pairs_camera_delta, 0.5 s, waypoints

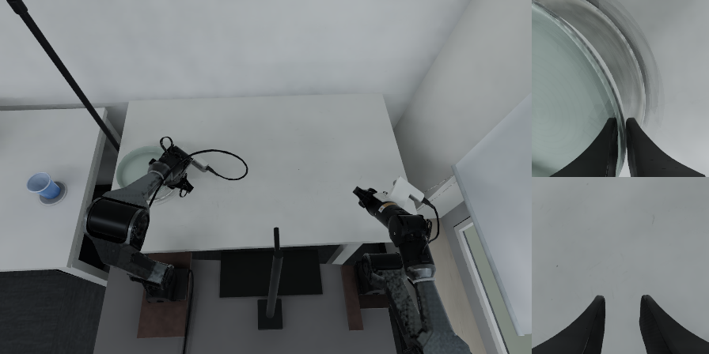R 279 56 879, -10 -25 96, 82 54 22, 23. L -304 18 991, -37 28 89, 80 59 15, 5. Camera 952, 1 -47 -88

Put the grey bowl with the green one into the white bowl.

R: position x=+0 y=+0 z=+0 rotation rx=-0.1 ry=+0.0 rz=+0.0 grip=+2 | L: position x=+2 y=+7 z=+14 rotation rx=-0.1 ry=+0.0 rz=-0.1 grip=-5
